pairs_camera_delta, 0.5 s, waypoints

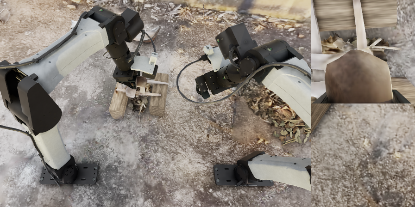R 184 -63 610, -16 12 98, 90 -38 19, 97. L -72 -81 650, 24 49 84, -20 87 -45, 47. Camera 711, -1 -46 -89

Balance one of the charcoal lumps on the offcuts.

R: grip=+1 | L: position x=+2 y=+22 z=+27 rotation rx=-0.1 ry=-0.2 rz=-0.1 grip=-6
